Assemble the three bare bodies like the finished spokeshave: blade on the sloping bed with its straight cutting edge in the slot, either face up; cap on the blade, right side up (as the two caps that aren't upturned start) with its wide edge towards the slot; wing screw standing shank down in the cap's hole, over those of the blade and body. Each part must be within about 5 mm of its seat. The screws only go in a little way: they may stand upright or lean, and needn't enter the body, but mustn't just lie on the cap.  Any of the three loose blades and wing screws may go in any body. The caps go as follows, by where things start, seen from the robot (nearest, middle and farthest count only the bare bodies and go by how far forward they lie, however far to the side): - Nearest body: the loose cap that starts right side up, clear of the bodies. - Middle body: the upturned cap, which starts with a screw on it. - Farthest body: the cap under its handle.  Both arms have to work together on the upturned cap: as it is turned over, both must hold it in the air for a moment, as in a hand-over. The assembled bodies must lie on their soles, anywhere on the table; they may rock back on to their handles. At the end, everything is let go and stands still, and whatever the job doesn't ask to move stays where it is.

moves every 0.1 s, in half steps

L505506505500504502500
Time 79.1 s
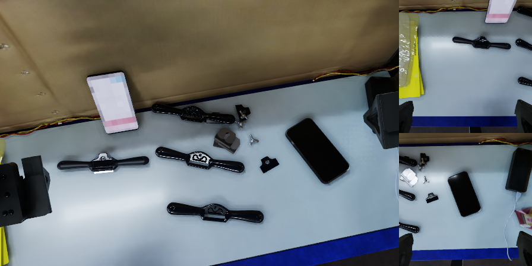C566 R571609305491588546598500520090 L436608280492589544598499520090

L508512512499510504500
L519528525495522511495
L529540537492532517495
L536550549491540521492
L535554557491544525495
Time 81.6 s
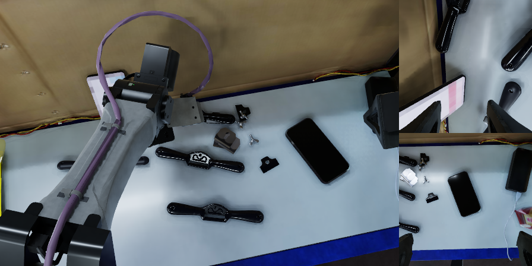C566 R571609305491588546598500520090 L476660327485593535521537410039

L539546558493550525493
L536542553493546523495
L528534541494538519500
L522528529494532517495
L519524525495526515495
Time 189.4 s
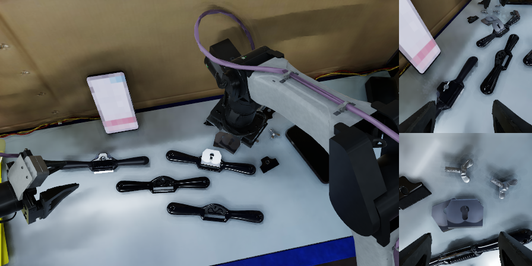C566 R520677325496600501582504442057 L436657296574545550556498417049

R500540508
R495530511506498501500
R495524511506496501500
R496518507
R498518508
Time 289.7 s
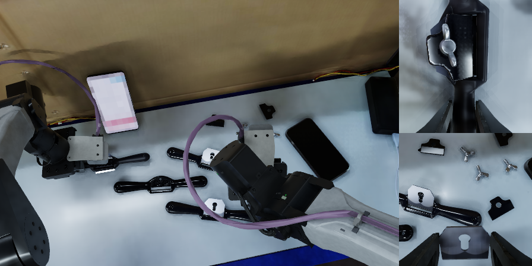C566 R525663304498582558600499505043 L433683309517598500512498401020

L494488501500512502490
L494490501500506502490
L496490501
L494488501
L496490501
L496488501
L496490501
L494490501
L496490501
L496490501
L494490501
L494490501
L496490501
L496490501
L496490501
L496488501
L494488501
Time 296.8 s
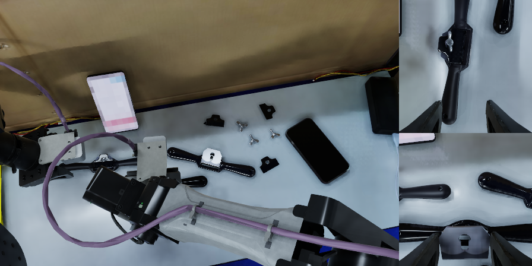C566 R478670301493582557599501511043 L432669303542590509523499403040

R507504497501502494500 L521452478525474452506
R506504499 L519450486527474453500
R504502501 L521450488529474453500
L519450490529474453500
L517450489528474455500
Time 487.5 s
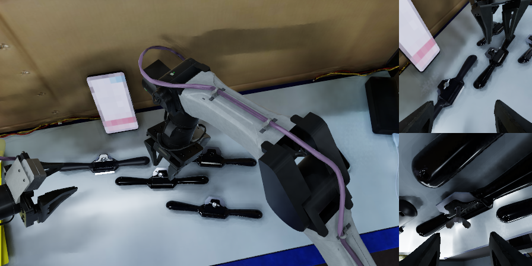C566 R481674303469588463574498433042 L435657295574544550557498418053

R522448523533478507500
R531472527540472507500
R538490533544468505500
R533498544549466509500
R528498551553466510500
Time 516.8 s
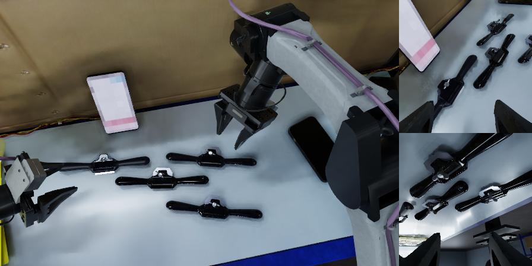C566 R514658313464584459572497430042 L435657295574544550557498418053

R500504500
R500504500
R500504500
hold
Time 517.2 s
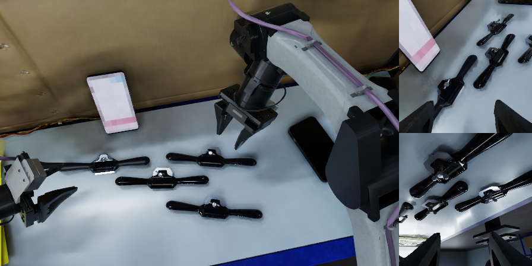C566 R514658313464584459572497431042 L435657295574544550557498418053

done
